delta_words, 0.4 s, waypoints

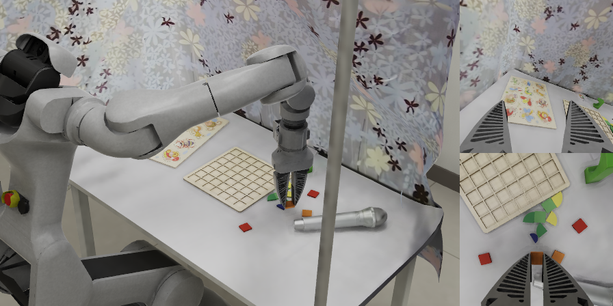R 155 1186 1510, 0 100 0, 96 0 29, 22. L -314 1064 1728, 62 36 70, 78 -31 -54, 119. Camera 1235, 0 57 82, 100 0 0

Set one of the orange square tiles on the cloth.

R left 30 up 33 near 37 tipaway 0 close 6
